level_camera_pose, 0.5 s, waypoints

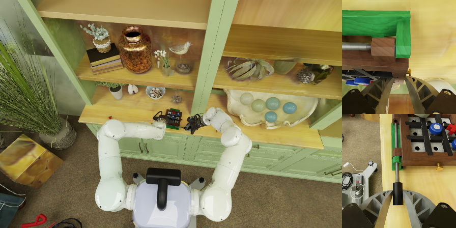R 121 1186 636, -58 80 13, 23 1 97, 13. L -32 1176 729, 17 65 74, -98 0 22, 16. Camera 1222, 1 84 54, 100 -1 0
R530796409442580513523501597013 L492794432517565574402500522016

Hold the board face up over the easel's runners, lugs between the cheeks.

R530796409442581513523500597000 L492794433517564575402501522000
